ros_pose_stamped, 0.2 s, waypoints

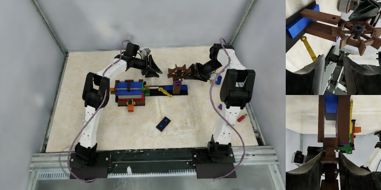R 404 -214 137, 2 62 -78, -100 3 0, 28. L 426 -61 145, -2 -92 -38, 2 -38 92, 32. Camera -194 7 963, 51 2 -86, -2 -100 -4
right_pose: {position: {x: 0.4043, y: -0.2141, z: 0.1371}, orientation: {x: -0.659, y: 0.676, z: 0.229, w: 0.237}}
right_gripper: {position: 0.0276}
left_pose: {position: {x: 0.4255, y: -0.0612, z: 0.1451}, orientation: {x: 0.831, y: 0.001, z: -0.013, w: 0.556}}
left_gripper: {position: 0.0323}

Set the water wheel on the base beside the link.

right_pose: {position: {x: 0.4046, y: -0.2133, z: 0.1255}, orientation: {x: -0.662, y: 0.674, z: 0.227, w: 0.236}}
right_gripper: {position: 0.0000}
left_pose: {position: {x: 0.4255, y: -0.0612, z: 0.1451}, orientation: {x: 0.831, y: 0.001, z: -0.014, w: 0.557}}
left_gripper: {position: 0.0316}
